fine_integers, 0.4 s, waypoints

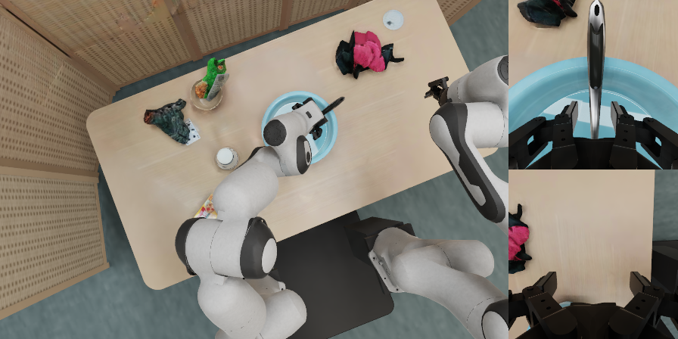R 393 -393 322, 0 -1 -100, -100 0 0, 85. L 515 -119 86, 14 -53 -84, -96 -27 1, 40. Camera 325 154 1329, 7 -2 -100, -32 -95 -1
39322,-39288,32160,22097,-22193,88,8494,51549,-11927,8644,21661,-16378,6366,3971

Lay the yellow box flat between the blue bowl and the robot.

39323,-39290,32161,22101,-22191,89,8493,51217,-8105,16238,22014,-16440,6011,4011
